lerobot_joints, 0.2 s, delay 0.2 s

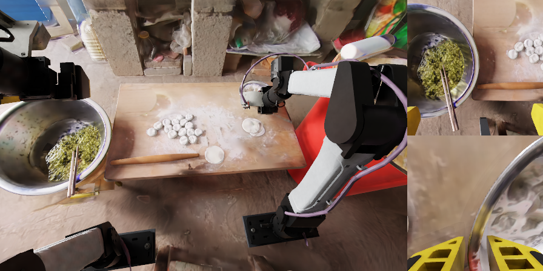R joints -8 111 67 -22 -1 -93, 427 -289 36, 41 -4 -91, 91 -8 41, 18. L joints 12 77 97 -84 6 11, 273 272 314, 44 -1 -90, 1 -100 1, 94. Camera -10 39 601, 49 -13 -86, -13 -99 7
{"right_j1.pos": -8.0, "right_j2.pos": 110.7, "right_j3.pos": 67.0, "right_j4.pos": -22.0, "right_j5.pos": -0.9, "right_j6.pos": -92.6, "right_grip.pos": 19, "left_j1.pos": 12.5, "left_j2.pos": 77.2, "left_j3.pos": 96.9, "left_j4.pos": -84.0, "left_j5.pos": 6.2, "left_j6.pos": 10.5, "left_grip.pos": 100}

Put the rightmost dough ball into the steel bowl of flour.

{"right_j1.pos": -8.1, "right_j2.pos": 110.7, "right_j3.pos": 67.1, "right_j4.pos": -22.4, "right_j5.pos": -1.3, "right_j6.pos": -92.9, "right_grip.pos": 55, "left_j1.pos": 12.5, "left_j2.pos": 77.2, "left_j3.pos": 96.9, "left_j4.pos": -84.0, "left_j5.pos": 6.2, "left_j6.pos": 10.5, "left_grip.pos": 100}
